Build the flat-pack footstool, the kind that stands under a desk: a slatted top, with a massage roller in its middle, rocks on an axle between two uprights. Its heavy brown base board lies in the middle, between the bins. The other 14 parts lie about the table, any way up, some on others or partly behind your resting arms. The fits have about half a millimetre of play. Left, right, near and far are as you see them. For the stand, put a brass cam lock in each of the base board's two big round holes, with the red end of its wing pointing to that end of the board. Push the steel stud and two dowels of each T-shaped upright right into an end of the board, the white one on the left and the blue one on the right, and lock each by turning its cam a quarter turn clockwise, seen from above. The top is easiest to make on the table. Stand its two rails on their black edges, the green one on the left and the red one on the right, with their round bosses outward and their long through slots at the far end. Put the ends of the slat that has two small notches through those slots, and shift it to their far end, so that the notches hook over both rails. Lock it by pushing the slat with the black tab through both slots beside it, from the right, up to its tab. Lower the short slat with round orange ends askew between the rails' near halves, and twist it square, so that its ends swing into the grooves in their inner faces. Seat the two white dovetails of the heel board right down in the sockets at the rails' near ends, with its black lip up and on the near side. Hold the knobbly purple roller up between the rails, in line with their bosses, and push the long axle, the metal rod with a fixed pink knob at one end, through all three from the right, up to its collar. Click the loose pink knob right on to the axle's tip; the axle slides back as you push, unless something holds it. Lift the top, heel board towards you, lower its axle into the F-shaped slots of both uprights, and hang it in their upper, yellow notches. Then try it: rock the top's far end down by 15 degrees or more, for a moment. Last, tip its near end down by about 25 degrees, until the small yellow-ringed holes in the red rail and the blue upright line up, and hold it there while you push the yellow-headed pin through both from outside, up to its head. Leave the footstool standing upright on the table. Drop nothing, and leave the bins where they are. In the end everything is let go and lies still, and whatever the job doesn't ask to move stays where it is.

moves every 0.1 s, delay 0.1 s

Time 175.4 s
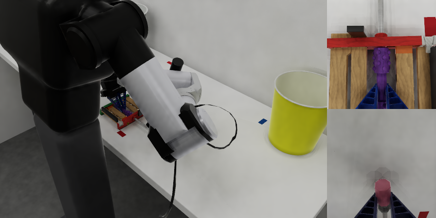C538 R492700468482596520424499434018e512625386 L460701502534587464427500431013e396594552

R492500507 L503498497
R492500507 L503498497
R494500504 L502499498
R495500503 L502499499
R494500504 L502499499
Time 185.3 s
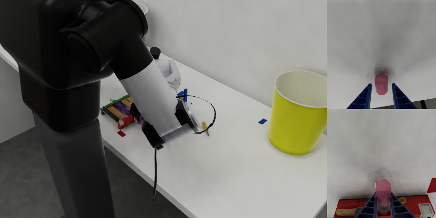C538 R476700485481596521425499434018e505633403 L411702542469594488536500407030e393587554

L497505500
L497503500500500500476
L498501500500500500476
L498501500500500501488
L498500500500500501490
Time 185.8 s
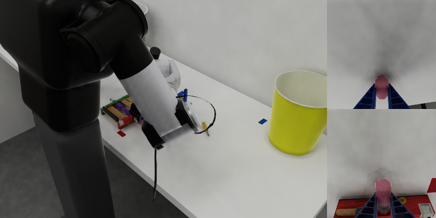C538 R476700485481596521425499434018e505633403 L411703542469594488536500407017e393588554

L499500500500500500490
L499500500500500500490
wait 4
L500490500501499500490
L501481499501497500490
L513487495504479496490
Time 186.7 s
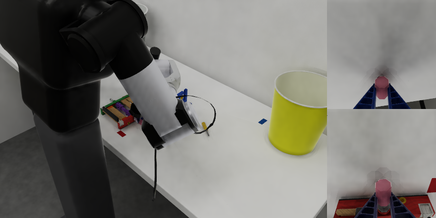C538 R476700485481596521425499434018e505633403 L410701542468594488538501407017e392587554

L524497489508462493490
L524501487507458493490
L524501486504459494490
L523501487502458495490
L524501486501457494490e480505495
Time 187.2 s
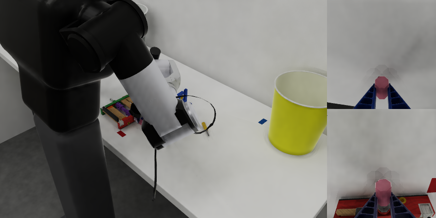C538 R476700485481596521425499434018e505633403 L420700536488598483589503454017e385583554

L523501486498457495490e479507494
L523500486496457495490
L524500487495457496490
L523501487493459497490
L520501489492466497490
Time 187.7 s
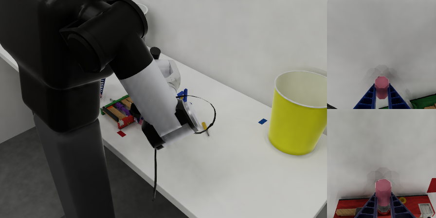C538 R476700485481596521425499434018e505633403 L432700529512597477593497536017e377585552

L515500492493473498490
L510499495495482499490
L508499497497490499490
L505499500499495499490
L503499500e496504498
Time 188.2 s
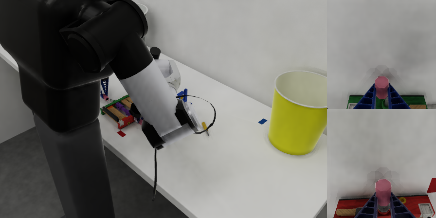C538 R476700485481596521425499434018e505633403 L437701526522594475574500567017e375587551

L503499500
L503499500
L503499500
L502499500
L502499500
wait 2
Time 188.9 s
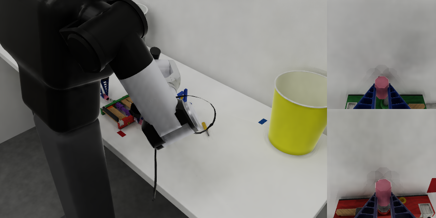C538 R476700485481596521425499434018e505633403 L438701526523594475573500568017e374588550

hold
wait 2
L501501502500501500490
L503501504
L504500503
L505500500500501500490
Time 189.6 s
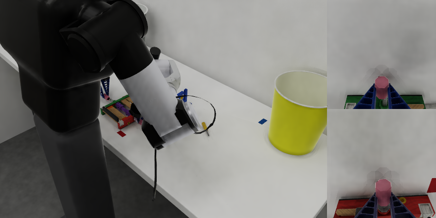C538 R476700485481596521425499434018e505633403 L439701526523594475574500567017e374589550

L505500498
L505499497
L505499496
L506500495
L505500496
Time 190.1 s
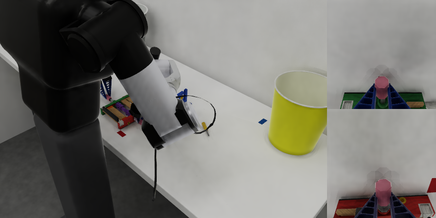C538 R476700485481596521425499434018e505633403 L441701524523594474574500567017e376590550

L504500495
L503500497
L503500496
L504500495
L504499495
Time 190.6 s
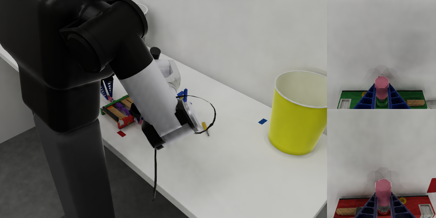C538 R476700485481596520425499434018e505633403 L443701523523594475574500567017e377591551

L502499497
L502500497
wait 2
R499500502
R497500503
R497500503
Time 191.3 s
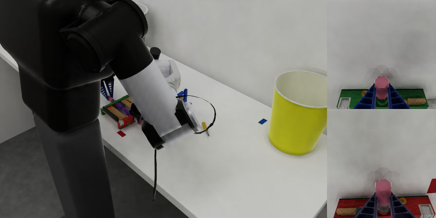C538 R476700484481596520425499434018e505633403 L443701522523594475575500567017e377591551

R498499503
R498498503
R498498503
R498498503
R497498503
R498499502
R498499503
R498498503
R498498503
R498498502
R498498502
R497498503
R498499503 L499500500
R498499503 L498500501
R498499503 L498500502
R498499503 L498500502
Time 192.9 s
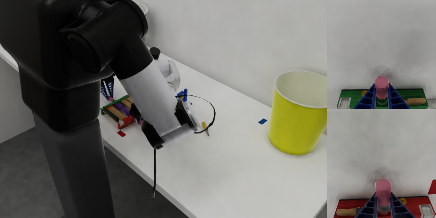C538 R476701485481596520424499434018e505633404 L443701522523594475575500566017e377591551

R499499502500500500514 L498500501500500500514
R499499501500500500510 L499500501500500500510
R500500499500500499506 L499500501500499500506
R502503496 L498500501
R501502497 L498500501
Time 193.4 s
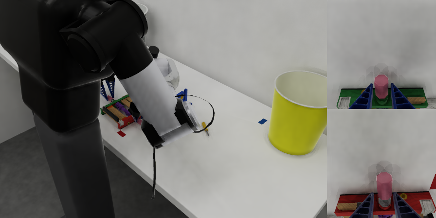C538 R475700486481596521425500434027e504633404 L443701522523594474575500567026e377591551

R502502498 L499500502
R501501499 L499500502
hold
R502490497 L497492503
R504480496 L495483505
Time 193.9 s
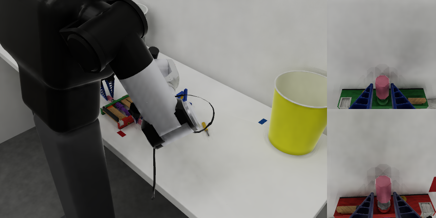C538 R475700485482596520424500434027e505633405 L443700523523594475574500567026e377590551

R525476498496505499500 L509473498503500497529
R543477499492509498500 L523468490505501494529
R559484501490512495500 L538475477507502491516
R564493500488514494500 L546485473509501489500
R566498500488515494500 L542493470506501490500
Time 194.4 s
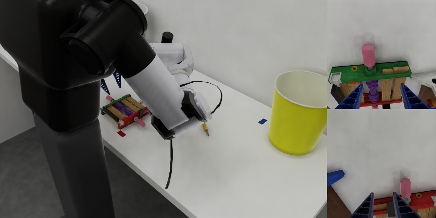C538 R494691483488599509416494446027e513628409 L453689519531594484573486567054e376587551

R565500500488516493500 L531501477505500492500e508536490
R565503499488516493500e522478523 L520505486503500495500e504528490
R564505500489515493500e520476525 L511504490501500497500
R555507498491512492500 L506502497
R542509499493510494500 L502501497
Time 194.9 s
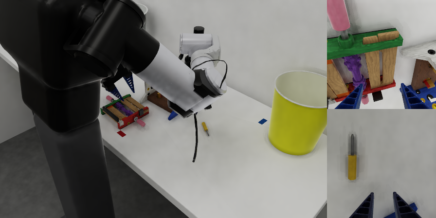C538 R527692482500599490404497472027e522619421 L465690511541591491572474565054e380600548

R525508500495506497500
R516505500497504498500
R506502501e504493504
R502500501e505494501
hold
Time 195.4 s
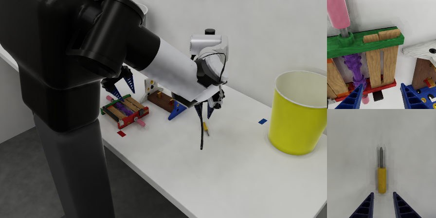C538 R537695482503599483402500480027e523615427 L465690511541591491572474565054e380601548

hold
hold
L503507500
L506514500
L503511499
L502510499
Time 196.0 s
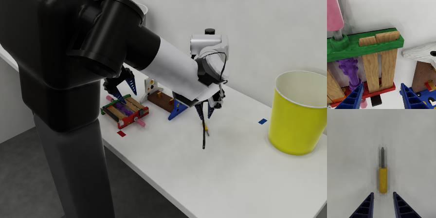C538 R537695482503599483402500480027e524615427 L467693511542590491571473565054e382603547

L503511499
L503511499
L502508499500501501500
L501507499
L502504500
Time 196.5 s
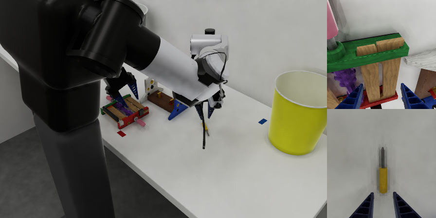C538 R537695482503599483402500480027e524615427 L468697511541591491572474564054e384606546

L502504499
L502505498
L502506498
L501504499
L499503499500501500479
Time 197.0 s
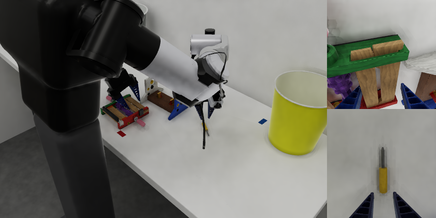C538 R537695482503599483402500480027e524615427 L470699511542591491572473564054e385608545

L498502499500501500479
L499501500500500500487
L499501500500500500487
L499501500500500501487
hold
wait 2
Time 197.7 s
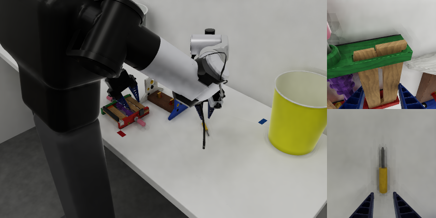C538 R537695482503599483402500480027e524615427 L470700510541591491572474564047e385608545

hold
L499491500
L499481500
L502467500
L505458499
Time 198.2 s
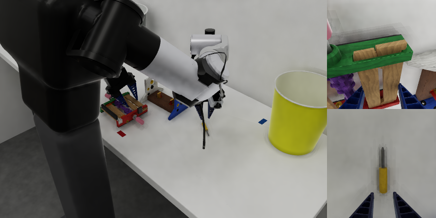C538 R537695482503599483402500480027e524615427 L468696510540591491572475564047e385605546

L514453504500500498490
L523452508499499497490e508484509
L537454515500499497490e516488507
L543459519499498497490
L552468523499497496490
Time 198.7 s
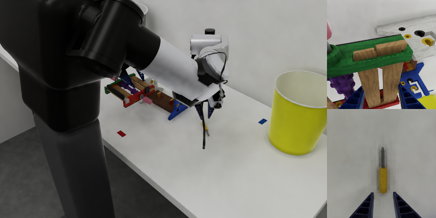C538 R537695482503599483402500480027e524615427 L478674514541591490571475566047e390597551

L554479526499497497490
L556491526499497497490
L556499527499496497490
L543510520499496498490e531516489
L531516516499497499490e523517488
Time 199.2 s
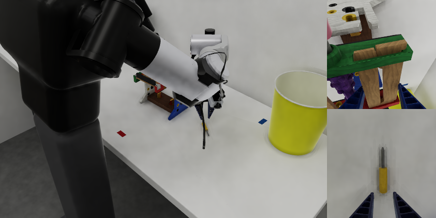C538 R537695482503599483402500480027e524615427 L505670526545589490566474570047e407598550

L517515509
L512508506
L507502501
L504498499
L503497499
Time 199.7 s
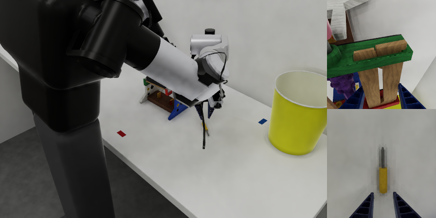C538 R537695482503599483402500480027e524615427 L511676530545589491565475572047e413603547

L503497498
L503496498
L503496498
L502497498
L501498499
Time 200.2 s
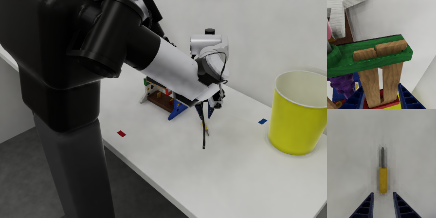C538 R537695482503599483402500480027e524615427 L512675530545589490565474572047e413603547

hold
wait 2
L500503500
L499506500
L498509500
L498510500
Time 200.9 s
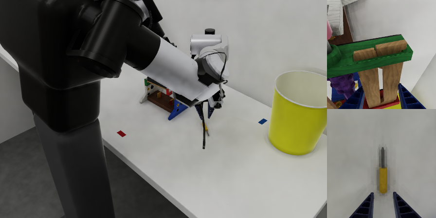C538 R537695482503599483402500480027e524615427 L512676530546588490565474572047e413603547

L499509499
L500507499
L500507499501500501490
L500508499502500502490
L499509499502500503490
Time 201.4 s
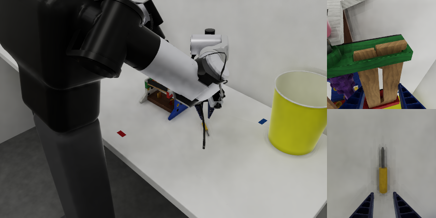C538 R537695482503599483402500480027e524615427 L513679529546589491565474572047e414604546

L499508500
L498506501
L498506501502500502490
L498508501502500502490
L498508501502500502490
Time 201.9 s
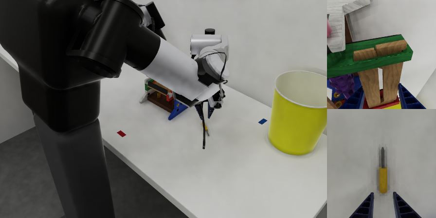C538 R537695482503599483402500480027e524615427 L512682529543590493565474571047e416605545

L498507502
L499505500
L499503501
L499502500
L499502501
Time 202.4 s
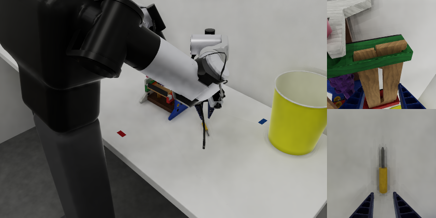C538 R537695482503599483402500480027e524615427 L512683529542591494565474571047e417606544

L499502501
hold
hold
hold
hold
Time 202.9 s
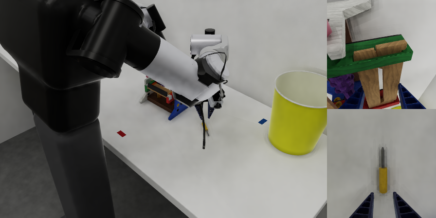C538 R537695482503599483402500480027e524615427 L512684530542591494565474571047e417606544

L497500497
L494500494
L492500493
L493500495
L495500496
L496502497
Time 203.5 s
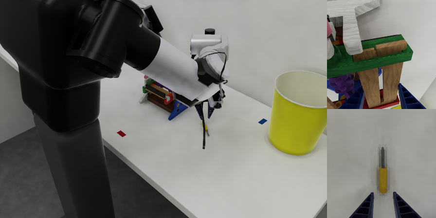C538 R537695482503599483402500480027e524615427 L510683527542591494566474571047e415606544

L496504498
L498506499
L499507500
L499504500
hold
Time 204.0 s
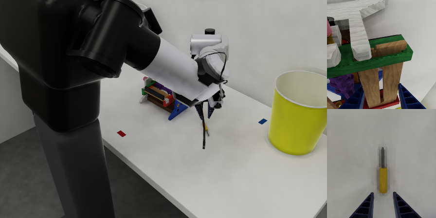C538 R537695482503599483402500480027e524615427 L509685526542591495566474571047e415607544

hold
hold
hold
L500502500497500504490
L500504500493500507490
L500505501490500509490
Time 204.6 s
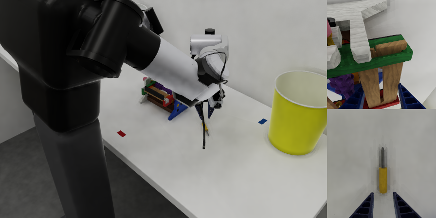C538 R537695482503599483402500480027e524615427 L509686526539592491567479571047e417606543

L499506501489499510490
L499506501489499510490
L499506501489499510490
L499504501492499508490
L500503501495499505490
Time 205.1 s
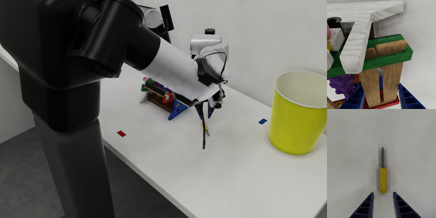C538 R537695482503599483402500480027e524615427 L509689526523594473569504573047e428605539

L500501501498499503490
hold
hold
hold
hold
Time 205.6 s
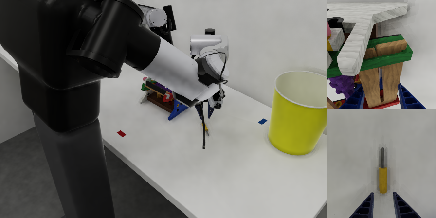C538 R537695482503599483402500480027e524615427 L509689526520593471568509573047e431605537

L500498501504500496490
L501496501508500493490
L500495500510501490490
L500493499512501488490
L499493499512501488490
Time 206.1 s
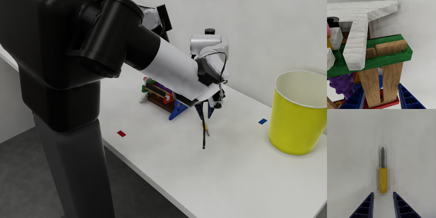C538 R537695482503599483402500480027e524615427 L509688527530594482567492574047e423605541

L499493498512501488490
L499493498512501489490
L498493497512501489490
L498494497512501488490
L498494496512501488490
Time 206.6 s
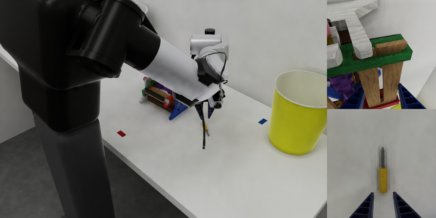C538 R537695482503599483402500480027e524615427 L510684527550586504562461568047e411608544

L497494496512501489490
L496494496512501489490e478523486
L497496497509500492490e482520487
L498498497504499495490
L499499498
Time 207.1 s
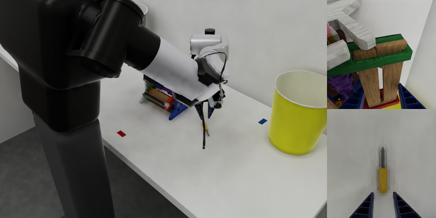C538 R537695482503599483402500480027e524615427 L509681526565573520553437557047e402616540

hold
hold
hold
R500507499
R500512498
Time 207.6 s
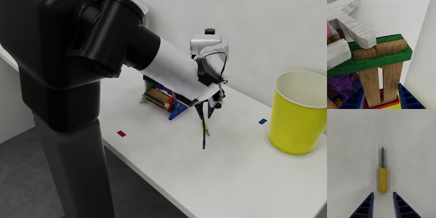C538 R538695482504599483402500480027e524615427 L509681526566572521552436557047e401617539

R499511497
R499509497
R499509498
R499508498
R499507498
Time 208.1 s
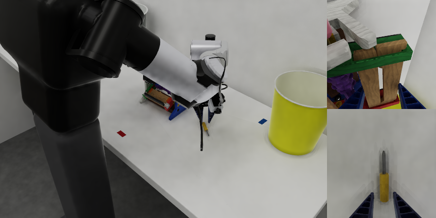C538 R538700481504599483402500481027e523616427 L509681526566572520552436557047e401617539

R499506499
R498506499e502498500
R499507499e502498500
R502505498
R500503499500500500473
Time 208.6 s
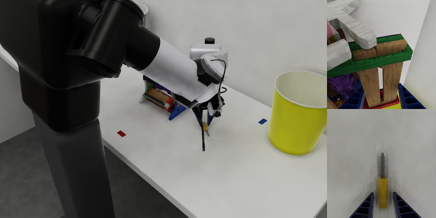C538 R538703480503599483402500481027e523616427 L509681526566572520552436557047e401617539

R499501499500500500473
R499501499500500500488
R499501499500500500489
R500501499500500500489
R500501499500500500489
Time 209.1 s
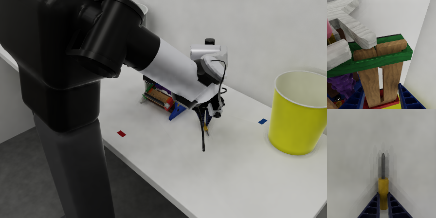C538 R538703481504599484402500481012e523616427 L509681526566572520552436557047e401617539

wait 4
R500490501500497500490
R501480502500495501490
R506483515504477502490
R510492526507459502490
R510496525507455501490
R509496523506456500490
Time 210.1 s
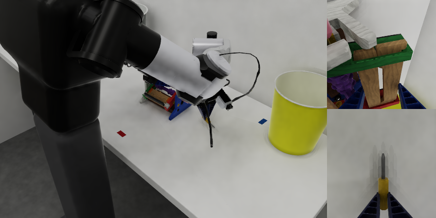C538 R540698486506599492420500440012e526612427 L509681526566572520552436557047e401617539

R507496520505456498490
R505496518505455497490
R503496515505455495490
R502495514505455494490
R498496512503454492490e502501494
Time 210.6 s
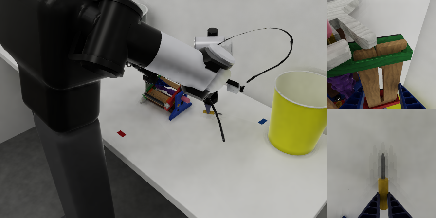C538 R542697495511599509493509401012e528609428 L509681526566572520552436557047e401617539

R498496511503455491490e502501492
R492496508503456490490
R494496505503456488490
R490497502502455487490
R490496500501457485490
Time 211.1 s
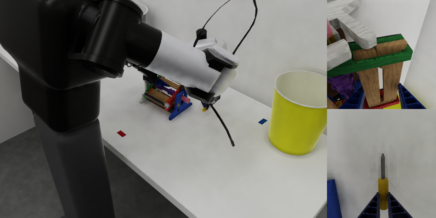C538 R541695499516595525572506431012e530608422 L509681526566572520552436557047e401617539

R486497497501457483490
R484497496501457482490e504498481
R481497492499458481490e503499480
R480497491499459480490
R478497488499459479490
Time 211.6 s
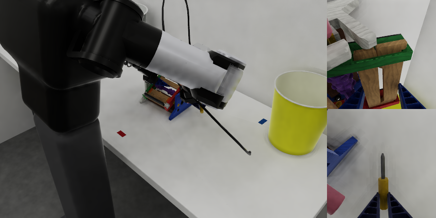C538 R535693497522589541596474504012e533606413 L509681526566572520552436557047e401617539

R477498485499459477490
R478499486499467480490
R481499487498475484490
R488499491498484490490
R492499494499490494490e498503493
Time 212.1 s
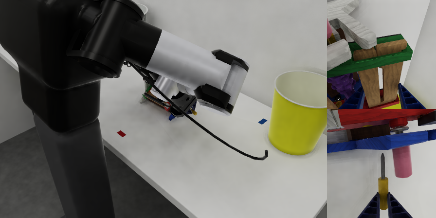C538 R525693491525581553563445555012e534604406 L509681526566572520552436557047e401617539

R497498498500495497490e498503494
hold
R501498502
R500499502
R500499502
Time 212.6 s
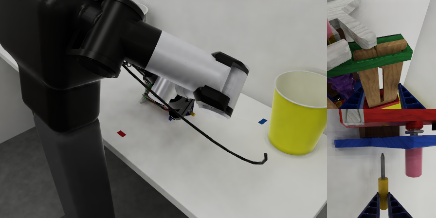C538 R524693489524581554557443559012e534605404 L509681526566572520552436557047e401617539

R500499502
hold
R500498503
R500498505500499498490
R497498506
R494500506
R493500506
R493500506
